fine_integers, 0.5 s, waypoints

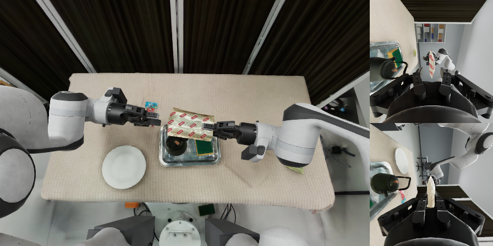R 410 -94 235, 11 99 1, 0 -1 100, 17. L 434 84 235, -11 -99 0, 0 0 100, 50. Camera 172 -27 876, 37 1 -93, 4 -100 0
40952,-9439,23492,1290,21530,21763,1668,43393,8443,23527,15701,-864,-870,4964

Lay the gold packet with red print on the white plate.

40798,-9497,23281,1236,21670,21693,1643,42750,971,23541,15660,-840,-854,5007
